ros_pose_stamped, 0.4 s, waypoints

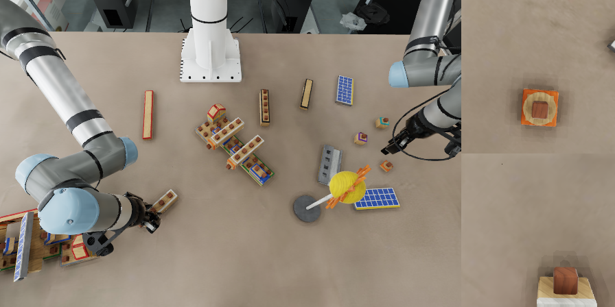R 666 -187 24, -18 19 -97, -72 -69 0, 32. L 505 593 86, 0 -1 -100, 62 -78 1, 50. Camera 800 5 697, -43 7 -90, 6 100 5
right_pose: {position: {x: 0.6663, y: -0.1869, z: 0.0241}, orientation: {x: -0.911, y: 0.391, z: 0.120, w: 0.052}}
right_gripper: {position: 0.0323}
left_pose: {position: {x: 0.5051, y: 0.5933, z: 0.0862}, orientation: {x: 0.944, y: 0.329, z: 0.001, w: 0.004}}
left_gripper: {position: 0.0500}

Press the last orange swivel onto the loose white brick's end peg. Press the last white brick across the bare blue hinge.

right_pose: {position: {x: 0.6940, y: -0.1902, z: 0.0909}, orientation: {x: -0.911, y: 0.391, z: 0.120, w: 0.052}}
right_gripper: {position: 0.0498}
left_pose: {position: {x: 0.5054, y: 0.5966, z: 0.0848}, orientation: {x: 0.943, y: 0.333, z: 0.002, w: 0.000}}
left_gripper: {position: 0.0497}
